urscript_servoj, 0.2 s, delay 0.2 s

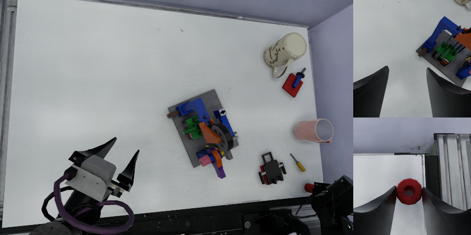R joints -28 43 19 -28 51 45, 106 -493 74, -2 -87 -50, -100 2 -1, 35. L joints -6 45 40 -8 23 -6, 286 205 248, 85 -49 -20, -46 -87 19, 53. Camera 297 199 700, 12 -23 -97, -2 -97 23
servoj([-0.4862, 0.7503, 0.3393, -0.4951, 0.8870, 0.7902]) # right
rq_move(147) # right
servoj([-0.1083, 0.7881, 0.7009, -0.1463, 0.4071, -0.1076]) # left
rq_move(90) # left

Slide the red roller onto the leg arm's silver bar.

servoj([-0.4806, 0.7439, 0.4157, -0.5941, 0.8911, 0.8050]) # right
rq_move(255) # right
rq_move(88) # left
